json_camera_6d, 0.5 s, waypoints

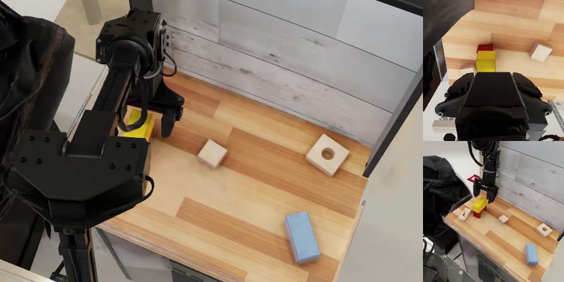R -86 -27 897, -7 61 79, 96 25 -11, 56. Camera 908, 0 -37 -93
{"arm": {"position": [-0.086, -0.027, 0.897], "rotation": [0.260, -0.752, 0.605, 0.963, 0.248, -0.105], "gripper": 0.056}}

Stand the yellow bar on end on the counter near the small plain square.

{"arm": {"position": [-0.087, -0.022, 0.914], "rotation": [0.261, -0.763, 0.591, 0.963, 0.244, -0.110], "gripper": 0.056}}
